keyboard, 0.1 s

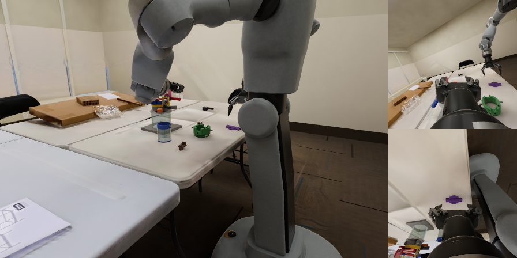R 217 317 1247, -35 87 -34, 70 0 -71, 100. L -85 128 1115, 23 9 97, 91 33 -25, 77. Camera 371, 0 29 96, 100 0 0

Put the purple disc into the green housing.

L> d1
